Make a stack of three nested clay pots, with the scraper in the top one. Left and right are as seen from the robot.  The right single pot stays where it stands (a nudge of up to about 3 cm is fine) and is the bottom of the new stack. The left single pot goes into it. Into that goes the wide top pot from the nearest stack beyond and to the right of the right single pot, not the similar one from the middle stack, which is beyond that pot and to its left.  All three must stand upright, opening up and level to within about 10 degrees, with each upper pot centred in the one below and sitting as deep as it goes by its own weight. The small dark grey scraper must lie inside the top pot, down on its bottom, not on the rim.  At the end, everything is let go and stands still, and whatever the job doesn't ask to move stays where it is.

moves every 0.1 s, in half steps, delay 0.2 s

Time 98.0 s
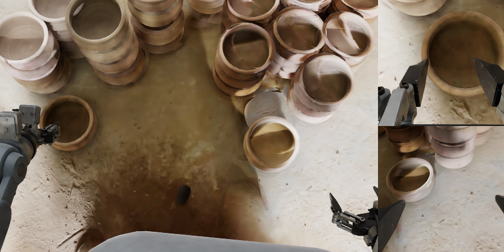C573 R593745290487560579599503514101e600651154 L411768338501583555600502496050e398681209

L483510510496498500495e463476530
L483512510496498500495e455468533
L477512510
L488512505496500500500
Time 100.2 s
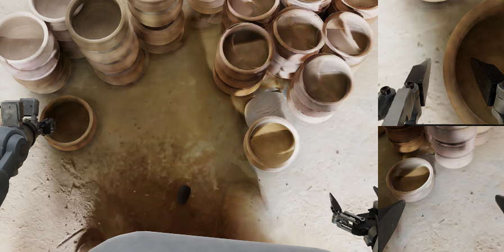C573 R593745290487560579599503514101e600651154 L402788347498587550600503499045e390677231

L504502500500500500467
L502502500500500500487
L502500500500500500487
L502500500500500500487
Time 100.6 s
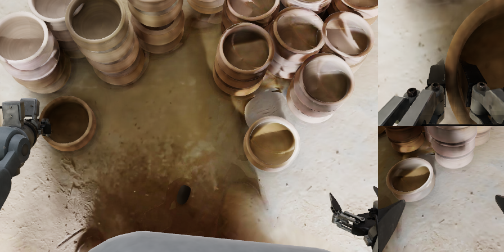C573 R593745290487560579599503514101e600651154 L402789347497587550600503500015e391677232

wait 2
L506472501
L510444499
L517420506e459456492
L515410511e454448499
L513442509
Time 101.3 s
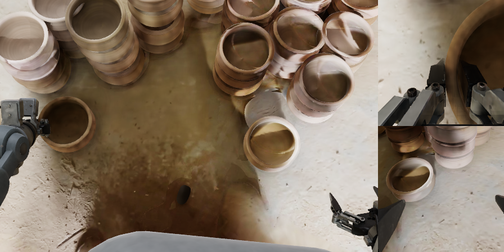C573 R593745290487560579599503514101e600651154 L403779346496587549600504501015e387674230

L515478505
L506498501
L504498502
L504496502
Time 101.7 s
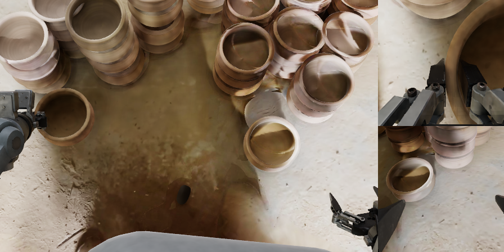C573 R593745290487560579599503514101e600651154 L404774346497587550600504500015e384670230

L504496502
L504496502
L504496504
L504496504
L502496504
